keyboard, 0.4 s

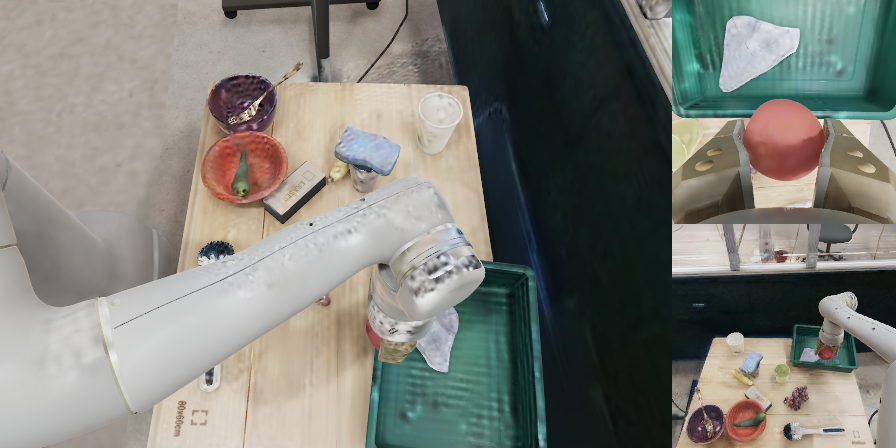R 84 694 185, -1 100 0, -12 0 -99, 71. Camera 853, 0 89 45, 100 0 0

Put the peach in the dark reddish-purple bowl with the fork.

> a55 w95 q1 x40
